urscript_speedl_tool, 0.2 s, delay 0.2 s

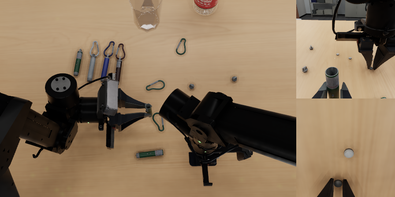R 76 852 185, 0 100 0, 1 0 -100, 8. L -44 790 264, 100 9 1, 1 0 -100, 13. Camera 864, -5 94 35, 100 5 0

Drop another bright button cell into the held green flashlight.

speedl(in_tool([-0.078, -0.059, -0.221, 0.00, -0.01, 0.00]), a=5) # right
rq_move(255) # right
speedl(in_tool([0.000, 0.000, 0.000, 0.00, 0.00, 0.00]), a=5) # left
rq_move(255) # left
